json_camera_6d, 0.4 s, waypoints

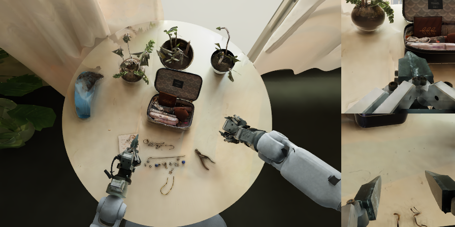R 211 46 1273, -38 -20 90, 35 -93 -6, 57. L -130 88 1263, 26 -85 45, 96 27 -5, 0. Camera 1353, 0 -20 -98
{"right": {"position": [0.211, 0.046, 1.273], "rotation": [-0.856, -0.297, -0.422, 0.354, -0.933, -0.061], "gripper": 0.057}, "left": {"position": [-0.130, 0.088, 1.263], "rotation": [0.080, -0.451, -0.889, 0.963, 0.266, -0.048], "gripper": 0.000}}

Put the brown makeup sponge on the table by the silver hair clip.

{"right": {"position": [0.060, 0.007, 1.295], "rotation": [-0.936, -0.173, -0.308, 0.221, -0.967, -0.130], "gripper": 0.058}, "left": {"position": [-0.130, 0.088, 1.264], "rotation": [0.081, -0.450, -0.889, 0.963, 0.266, -0.047], "gripper": 0.000}}
